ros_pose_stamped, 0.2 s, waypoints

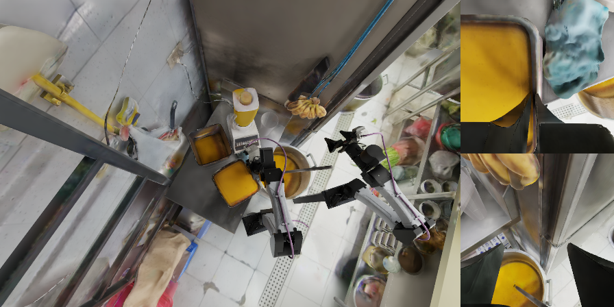R 276 -185 227, 97 12 -22, 12 -99 -2, 83. L 247 238 130, 45 30 -84, 25 -95 -21, 6. Camera 98 386 1156, 25 -7 -96, -30 -95 -1
right_pose: {position: {x: 0.2756, y: -0.1847, z: 0.2269}, orientation: {x: -0.780, y: -0.042, z: -0.622, w: 0.046}}
right_gripper: {position: 0.0833}
left_pose: {position: {x: 0.2475, y: 0.2379, z: 0.1295}, orientation: {x: -0.955, y: -0.096, z: -0.248, w: 0.132}}
left_gripper: {position: 0.0056}

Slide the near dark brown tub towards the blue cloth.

right_pose: {position: {x: 0.2746, y: -0.1908, z: 0.2147}, orientation: {x: -0.787, y: -0.048, z: -0.614, w: 0.038}}
right_gripper: {position: 0.0840}
left_pose: {position: {x: 0.2642, y: 0.2258, z: 0.1403}, orientation: {x: -0.946, y: -0.127, z: -0.274, w: 0.114}}
left_gripper: {position: 0.0000}
